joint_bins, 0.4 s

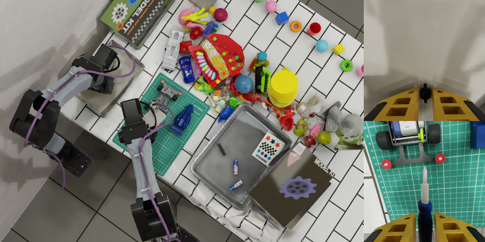R joints 52 104 75 -56 2 54, 221 41 78, 8 5 -100, -4 -100 -5, 15. L joints 6 98 51 -43 0 -15, 266 259 15, 0 0 -100, 36 -93 0, 9. Camera 213 -105 1422, 8 5 -100, 60 -80 1

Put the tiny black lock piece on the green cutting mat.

151 142 136 131 134 139 0 128 128 128 128 128 128 0
